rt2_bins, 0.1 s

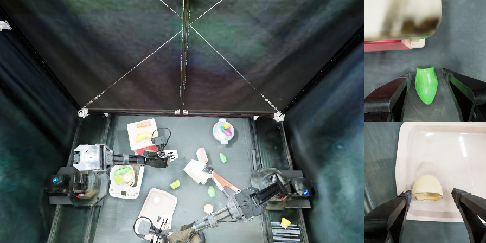R -196 106 27, 13 39 -91, 96 -29 1, 57. L 164 95 13, 43 6 -90, 27 -96 6, 45. Camera -168 14 1135, 44 -2 -90, 1 -100 2

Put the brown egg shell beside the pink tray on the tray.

0 131 116 138 127 128 131 0 128 128 128 128 128 128 76
